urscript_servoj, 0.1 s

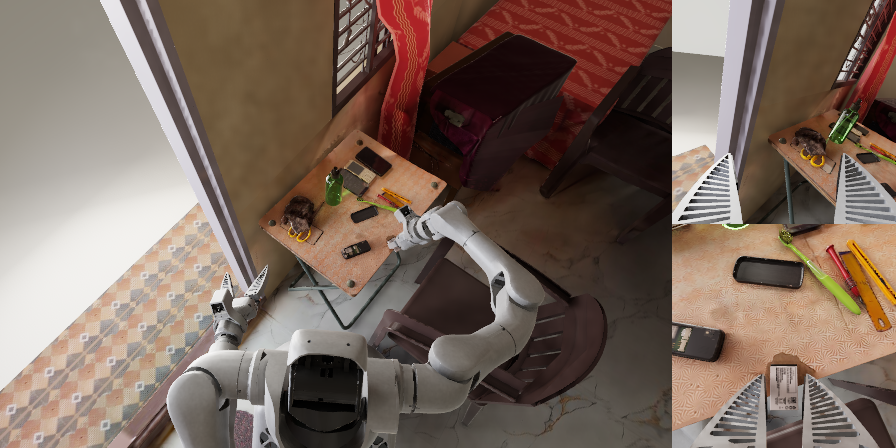R joints 13 -55 -74 -93 74 -64 0, 575 -210 19, 28 21 -94, 60 -80 0, 45. L joints 125 -17 -9 -164 -16 23 -12, 340 266 195, 93 1 -37, 13 -95 29, 119. Camera -123 -3 1322, 50 1 -86, 7 -100 3
servoj([0.2194, -0.9589, -1.2938, -1.6296, 1.2995, -1.1119, -0.0078]) # right
rq_move(160) # right
servoj([2.1901, -0.3033, -0.1493, -2.8605, -0.2805, 0.4032, -0.2129]) # left
rq_move(2) # left

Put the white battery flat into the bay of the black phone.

servoj([0.2230, -0.9551, -1.2964, -1.6229, 1.2994, -1.1162, -0.0015]) # right
rq_move(170) # right
